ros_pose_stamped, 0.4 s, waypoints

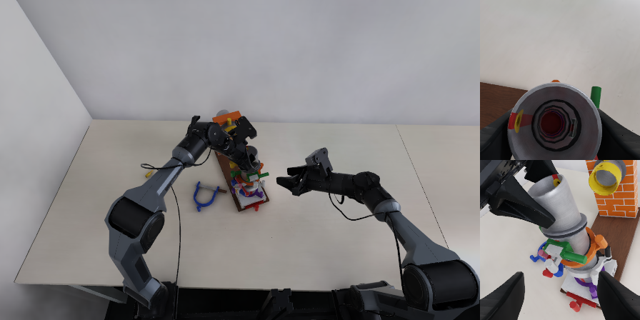R 302 -83 244, 40 80 -44, 72 -57 -39, 60. L 371 27 237, 25 -51 -82, -86 -52 5, 56. Camera -117 41 929, 57 2 -82, 3 -100 0
right_pose: {position: {x: 0.3020, y: -0.0832, z: 0.2439}, orientation: {x: -0.803, y: -0.275, z: -0.377, w: 0.371}}
right_gripper: {position: 0.0598}
left_pose: {position: {x: 0.3709, y: 0.0269, z: 0.2372}, orientation: {x: 0.835, y: -0.463, z: 0.246, w: 0.168}}
left_gripper: {position: 0.0558}

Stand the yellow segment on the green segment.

right_pose: {position: {x: 0.3020, y: -0.0832, z: 0.2438}, orientation: {x: -0.803, y: -0.275, z: -0.377, w: 0.371}}
right_gripper: {position: 0.0603}
left_pose: {position: {x: 0.3695, y: 0.0243, z: 0.2346}, orientation: {x: 0.833, y: -0.476, z: 0.247, w: 0.133}}
left_gripper: {position: 0.0446}
